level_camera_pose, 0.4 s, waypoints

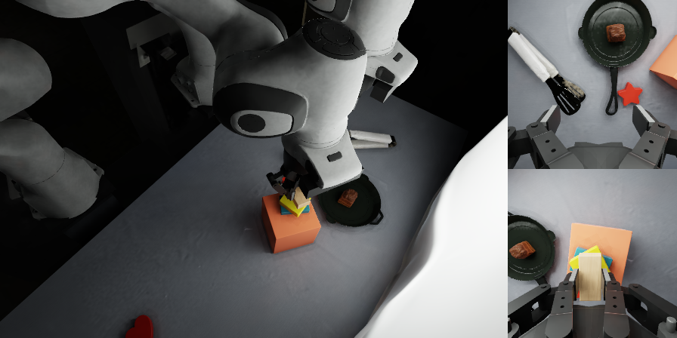R 87 524 285, 1 100 -1, -92 0 -40, 26. L 187 505 453, -1 100 0, -65 -1 -76, 82. Camera 701, 0 84 53, 100 0 0
R522631321501600499408500460026 L547626363499600500435499424082

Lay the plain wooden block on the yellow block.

R521636322501600499408500460000
